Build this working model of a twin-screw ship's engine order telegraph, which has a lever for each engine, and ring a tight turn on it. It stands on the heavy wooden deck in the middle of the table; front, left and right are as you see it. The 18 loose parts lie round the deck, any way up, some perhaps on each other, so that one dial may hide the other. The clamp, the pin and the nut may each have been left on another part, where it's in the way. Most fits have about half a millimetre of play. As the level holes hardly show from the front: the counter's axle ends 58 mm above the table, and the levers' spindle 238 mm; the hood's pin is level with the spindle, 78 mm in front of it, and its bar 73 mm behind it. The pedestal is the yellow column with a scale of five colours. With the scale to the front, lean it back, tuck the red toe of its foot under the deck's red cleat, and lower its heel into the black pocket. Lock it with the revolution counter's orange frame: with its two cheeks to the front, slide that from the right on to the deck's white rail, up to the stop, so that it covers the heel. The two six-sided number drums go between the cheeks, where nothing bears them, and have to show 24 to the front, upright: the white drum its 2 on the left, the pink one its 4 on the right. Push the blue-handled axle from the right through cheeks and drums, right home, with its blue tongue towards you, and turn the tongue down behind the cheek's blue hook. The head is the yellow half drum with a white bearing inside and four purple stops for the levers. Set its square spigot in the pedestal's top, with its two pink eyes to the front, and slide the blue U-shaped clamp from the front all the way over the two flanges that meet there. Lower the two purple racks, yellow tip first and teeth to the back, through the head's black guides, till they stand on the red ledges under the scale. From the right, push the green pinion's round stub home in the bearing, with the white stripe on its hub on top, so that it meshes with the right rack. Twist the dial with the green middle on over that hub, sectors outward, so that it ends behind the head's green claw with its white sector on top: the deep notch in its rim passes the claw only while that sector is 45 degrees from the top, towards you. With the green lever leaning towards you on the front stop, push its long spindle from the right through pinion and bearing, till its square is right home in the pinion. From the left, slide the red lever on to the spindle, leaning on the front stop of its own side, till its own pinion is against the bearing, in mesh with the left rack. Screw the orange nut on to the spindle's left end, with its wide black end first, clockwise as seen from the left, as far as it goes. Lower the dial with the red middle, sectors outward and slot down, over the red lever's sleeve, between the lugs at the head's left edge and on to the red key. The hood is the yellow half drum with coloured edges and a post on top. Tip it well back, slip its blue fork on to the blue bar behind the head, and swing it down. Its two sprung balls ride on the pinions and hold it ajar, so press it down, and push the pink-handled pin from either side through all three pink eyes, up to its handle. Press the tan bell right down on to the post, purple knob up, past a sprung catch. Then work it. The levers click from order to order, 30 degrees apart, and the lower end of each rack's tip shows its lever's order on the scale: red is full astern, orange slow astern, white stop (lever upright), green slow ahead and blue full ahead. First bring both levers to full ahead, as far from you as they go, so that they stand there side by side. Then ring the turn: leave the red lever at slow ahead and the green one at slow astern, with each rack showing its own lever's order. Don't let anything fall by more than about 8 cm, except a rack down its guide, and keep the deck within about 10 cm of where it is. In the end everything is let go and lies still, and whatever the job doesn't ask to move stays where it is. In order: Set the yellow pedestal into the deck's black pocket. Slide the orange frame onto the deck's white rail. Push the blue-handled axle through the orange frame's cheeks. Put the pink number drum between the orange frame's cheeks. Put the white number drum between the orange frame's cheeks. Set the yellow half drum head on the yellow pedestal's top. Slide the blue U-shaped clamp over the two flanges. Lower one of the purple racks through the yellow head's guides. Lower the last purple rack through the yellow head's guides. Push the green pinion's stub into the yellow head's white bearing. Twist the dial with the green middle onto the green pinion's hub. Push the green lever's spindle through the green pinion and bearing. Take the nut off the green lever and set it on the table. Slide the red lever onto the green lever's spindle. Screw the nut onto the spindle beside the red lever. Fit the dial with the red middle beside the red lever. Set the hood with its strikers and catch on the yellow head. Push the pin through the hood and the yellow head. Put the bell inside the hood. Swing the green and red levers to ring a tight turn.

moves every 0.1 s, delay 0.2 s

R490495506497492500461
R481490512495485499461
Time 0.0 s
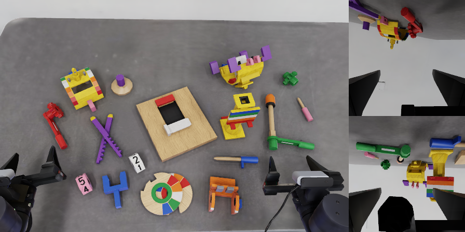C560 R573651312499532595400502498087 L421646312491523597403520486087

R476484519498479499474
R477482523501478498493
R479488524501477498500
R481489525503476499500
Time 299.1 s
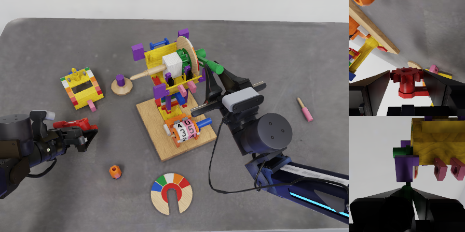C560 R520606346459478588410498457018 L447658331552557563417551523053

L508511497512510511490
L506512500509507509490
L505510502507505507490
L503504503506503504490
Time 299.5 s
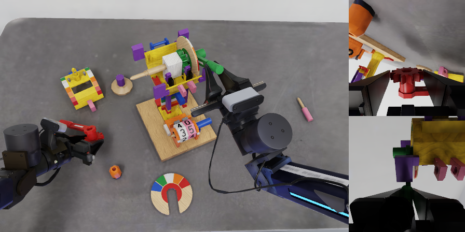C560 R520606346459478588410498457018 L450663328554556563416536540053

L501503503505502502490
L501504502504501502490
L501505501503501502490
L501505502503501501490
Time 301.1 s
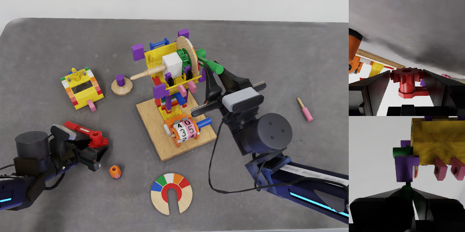C560 R520606346459478588410498457018 L452669328553556564416528546053

hold
L501503500500502501490
L501506500500503502490
L501507500500503501490
L501505501
L501502501
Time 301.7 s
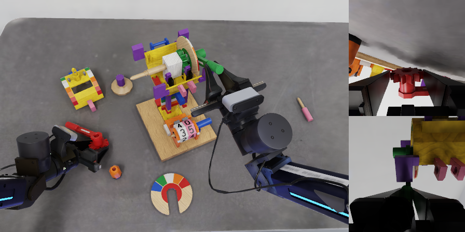C560 R520606346459478588410498457018 L452671328553557563416527547053

hold
L501500500500501499517
L501500499499501499517
L500500499500501499514
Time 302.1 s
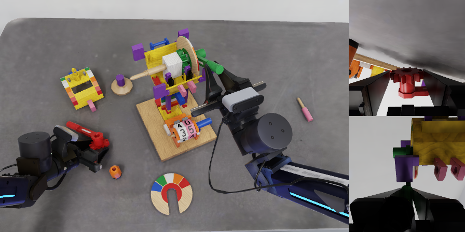C560 R520606346459478588410498457018 L452672328554557563416526548053

hold
hold
hold
hold
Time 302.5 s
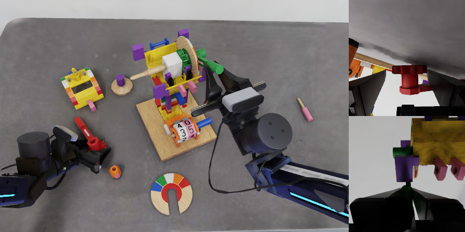C560 R520606346459478588410498457018 L452672328555556562417527549067

L495496494
L490491489
L488489484
L488490482
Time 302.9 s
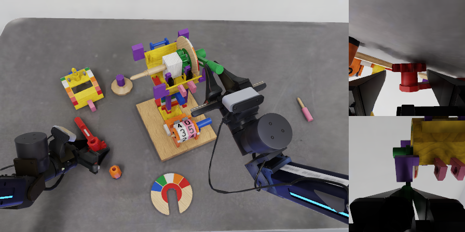C560 R520606346459478588410498457018 L450670327554555563417527548067

L493496487
L498501494
L501502497
L501501499
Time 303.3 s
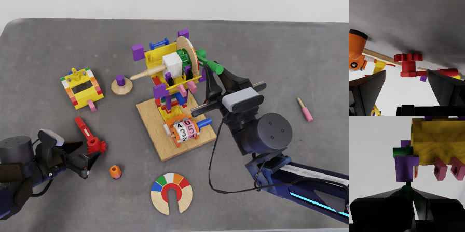C560 R520606346459478588410498457018 L447666323554555563417526549067

hold
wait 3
L497485505497496496478
L493470509494492492478
L494470514489490491487
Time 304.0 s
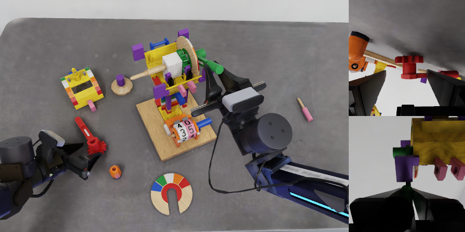C560 R520606346459478588410498457018 L447666323555556562417528548063

L497482513484491492500
L498489511481490493500
L497490510481490495500
L498492509481490496500
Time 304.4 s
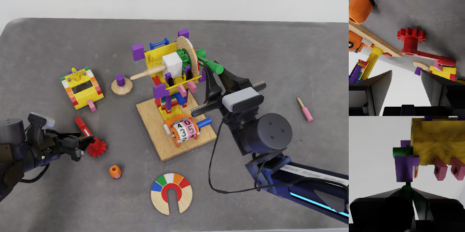C560 R520606346459478588410498457018 L445656328554558561416541535047

L498494508480490496500
L499495507480490497500
L499495506481490498500
L499496504481490500500
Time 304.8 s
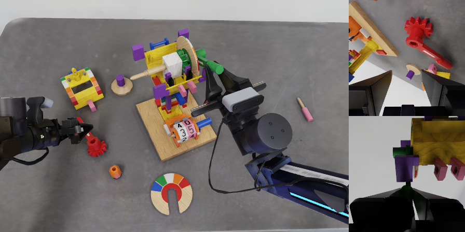C560 R520606346459478588410498457018 L445653332551569552416552515047

L499497503480489500500
L498498501480489501500
L498499500481490502500
L498500499481490503500
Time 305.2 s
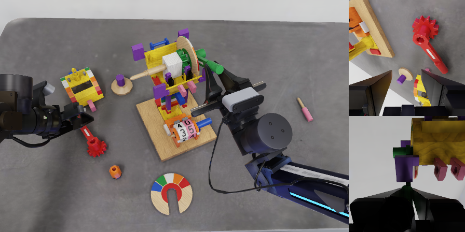C560 R520606346459478588410498457018 L446650334547579540416554493047

L499500498481490504500
L499501496480490504500
L498502495480490505500
L497503494481491506500
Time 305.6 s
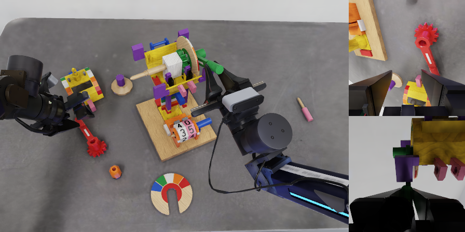C560 R520606346459478588410498457018 L446650335541588525416547472047

L497504493481491507500
L497505493481491508500
L498506492481492509500
L497510491481493510500
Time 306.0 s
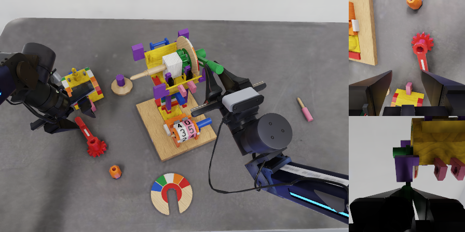C560 R520606346459478588410498457018 L446650334534594508418534454047

L497513489481493510500
L496509492487495507500
L497507493491497505500
L497507495494498505500
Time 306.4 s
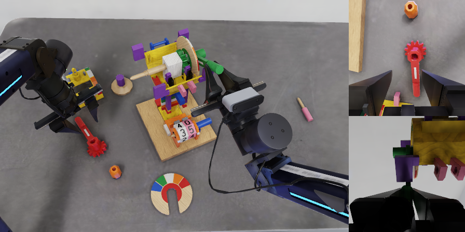C560 R520606346459478588410498457018 L447654332525596490419515443047

L498509495493498505500
L497509495494498505500
L497508495494499504500
L497508495494499504500
